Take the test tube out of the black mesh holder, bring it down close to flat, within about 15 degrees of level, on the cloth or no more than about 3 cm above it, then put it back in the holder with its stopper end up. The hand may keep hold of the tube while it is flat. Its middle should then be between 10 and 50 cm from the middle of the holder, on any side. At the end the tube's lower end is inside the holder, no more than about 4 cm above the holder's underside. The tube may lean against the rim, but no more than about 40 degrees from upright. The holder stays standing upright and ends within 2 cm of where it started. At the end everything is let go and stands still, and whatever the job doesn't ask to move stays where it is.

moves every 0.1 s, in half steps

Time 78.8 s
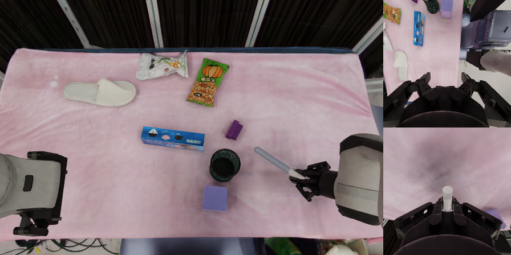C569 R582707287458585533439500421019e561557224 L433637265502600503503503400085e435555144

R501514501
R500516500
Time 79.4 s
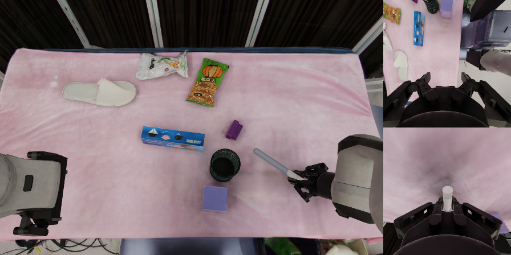C569 R582711287458585533439500421019e560559228 L433637265502600503503503400085e435555144

hold
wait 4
R500468500496500496490
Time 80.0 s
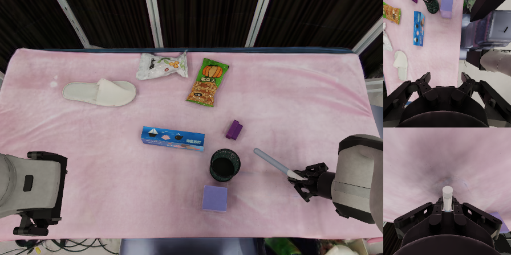C569 R582710287458585532439500421019e561558226 L433637265502600503503503400085e435555144

R499434499490500487490
R490394499485500479490
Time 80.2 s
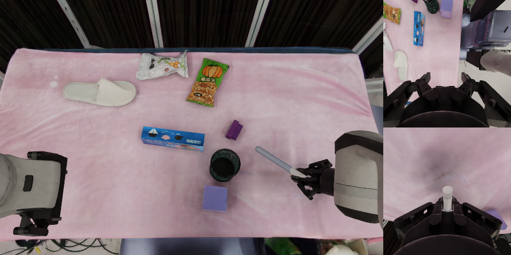C569 R582702288463588529439501421019e561554218 L433637265502600503503503400085e435555144

R482384493480500477490
R475390486476500473490
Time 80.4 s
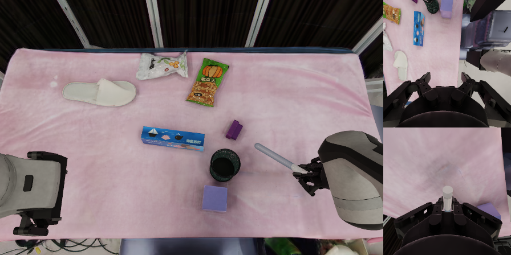C569 R579692287469592524439500421019e564549204 L433637265502600503503503400085e435555144

R473388484476500470490e543476350
R453378484473500462490e523484353
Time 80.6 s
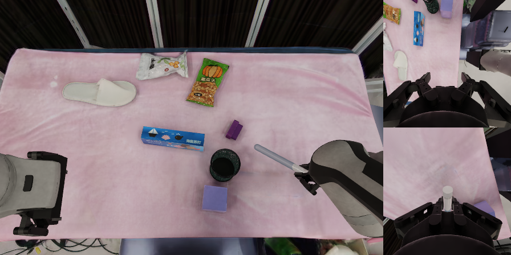C569 R577685286474595517440498420019e567547195 L433637265502600503503503400085e435555144

R434364484472500457490e503490359
R419374476468502450490e486494387
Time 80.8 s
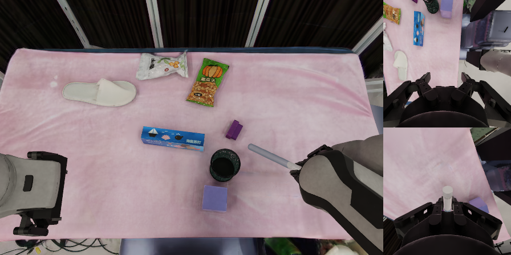C569 R570676285481598509441496419019e567546186 L433637265502600503503503400085e435555144

R415386471468504445490e473498422
R418418477472504449490e469498466
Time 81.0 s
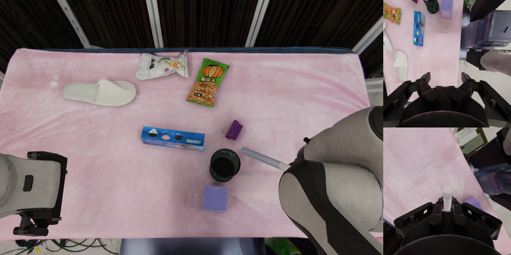C569 R562666283498600499440498420019e565546180 L433637265502600503503503400085e435555144

R425450484478504460490
R443480491483502477490
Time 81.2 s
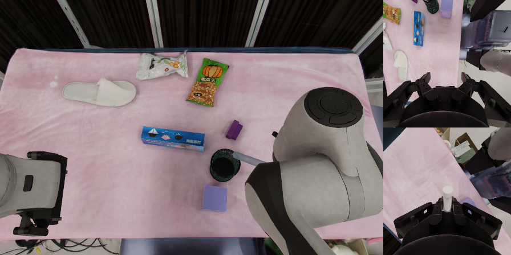C569 R553661281510599491439499421019e562546180 L433637265502600503503503400085e435555144

R453506501485500479490
R442514507483500474490
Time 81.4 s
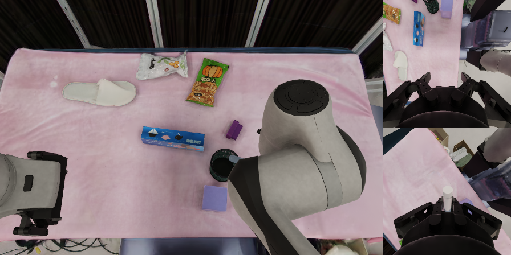C569 R549662280518597485439499421019e560546185 L433637265502600503503503400085e435555144

R441518508485500479490
R460532517490502484490
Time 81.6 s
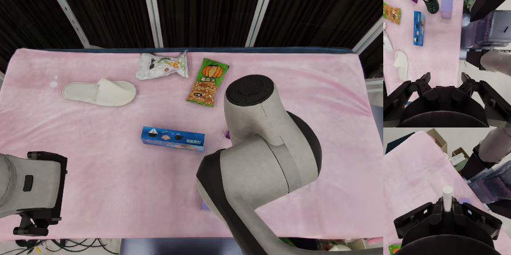C569 R542665281525595480439499421019e556547193 L433637265502600503503503400085e435555144

R482542518493502487490
R477550517493500487490
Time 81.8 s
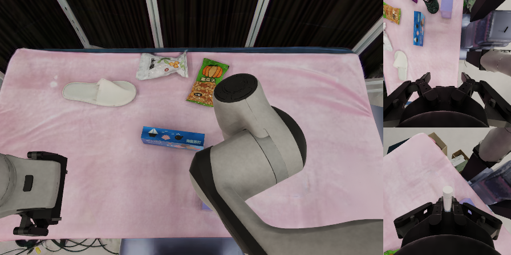C569 R540670283528593477439499421019e554548200 L433637265502600503503503400085e435555144

R479532513496500493490
R491520511
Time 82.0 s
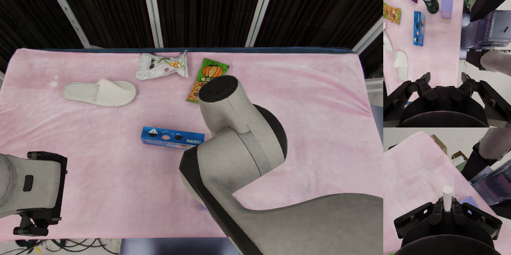C569 R538674284530592476439499421019e552549205 L433637265502600503503503400085e435555144

R501518504
R496530504
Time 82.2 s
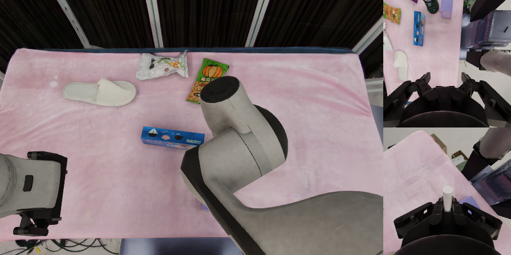C569 R538676284530592475439499421019e552549206 L433637265502600503503503400085e435555144

R494528506
R497518506
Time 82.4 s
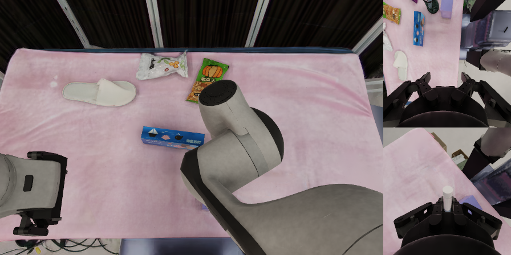C569 R537679284530592475439499421019e551550208 L433637265502600503503503400085e435555144

R499510504
R499512504
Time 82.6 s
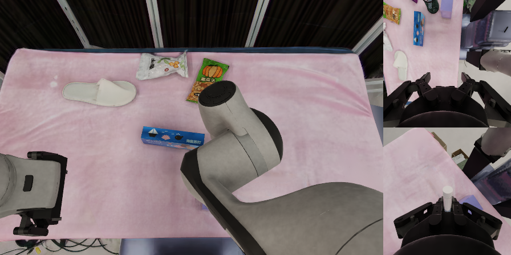C569 R537680284530592475439499421019e551550209 L433637265502600503503503400085e435555144

R497514506
R497514506
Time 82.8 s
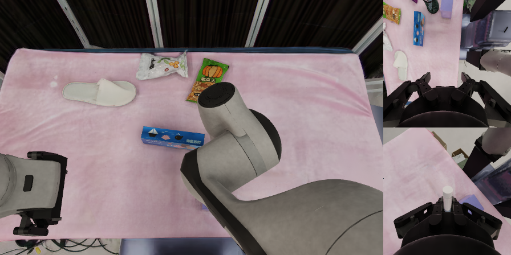C569 R537681285530592475439499421019e551551210 L433637265502600503503503400085e435555144

R497514506
R499508504
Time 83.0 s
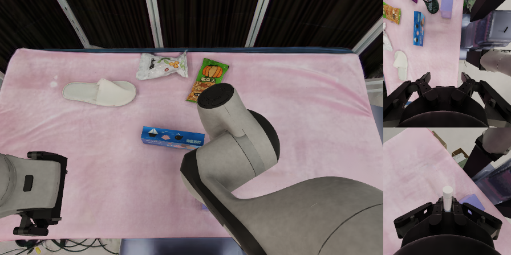C569 R537683285530592475439499421019e550551211 L433637265502600503503503400085e435555144

R499502504
R500498503
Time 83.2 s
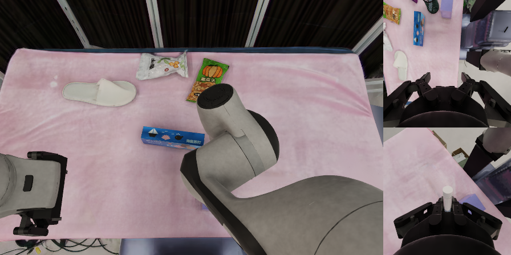C569 R537683285530592476439499421019e550551211 L433637265502600503503503400085e435555144

hold
hold
hold
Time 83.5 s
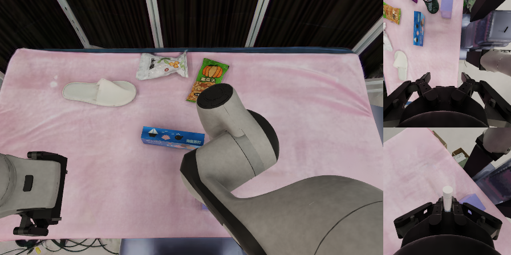C569 R537683285530592476439499421019e550551211 L433637265502600503503503400085e435555144

hold
hold
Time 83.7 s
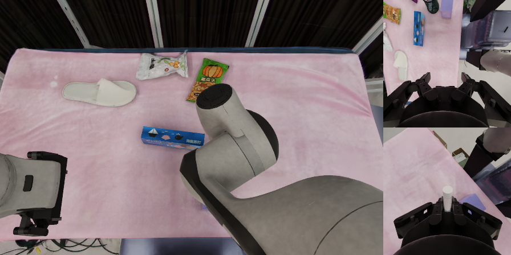C569 R537683285530592476439500421019e550551211 L433637265502600503503503400085e435555144

hold
hold
R500500500500500500540
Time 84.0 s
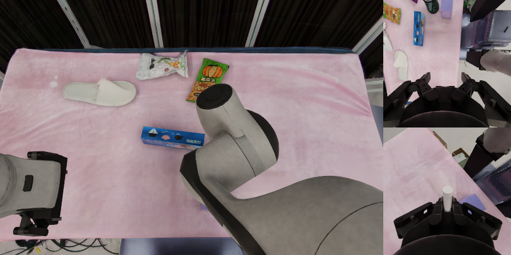C569 R537683285530592476439500421019e550551211 L433637265502600503503503400085e435555144

R500500500500500500540
R499498501500500500540
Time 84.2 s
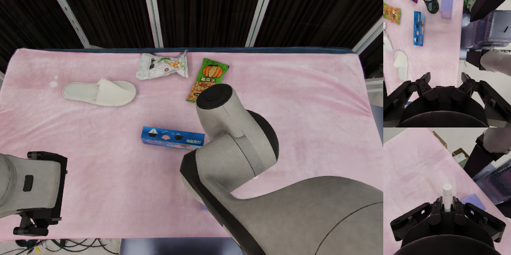C569 R537683285530592476439500421033e550551211 L433637265502600503503503400085e435555144

R499498501500500500540
R499486501500500500540
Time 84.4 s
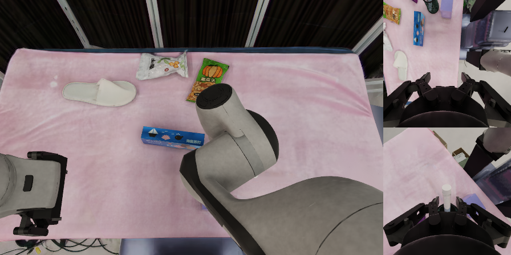C569 R537682285530592476439500421051e550551210 L433637265502600503503503400085e435555144

R497472503499500499538
R494442506499500499529
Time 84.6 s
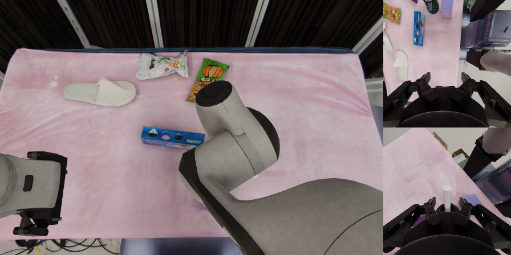C569 R536678286531592476439500421069e551551209 L433637265502600503503503400085e435555144

R490422507500500500521
R490420504499500501512
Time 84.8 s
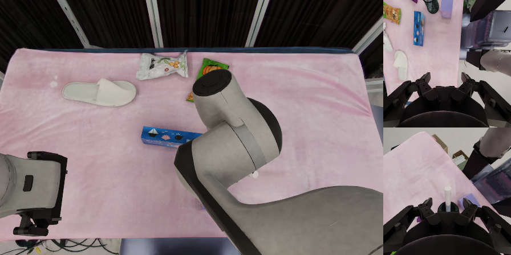C569 R536670287531592477439501421084e551549205 L433637265502600503503503400085e435555144

R490430501
R492450503
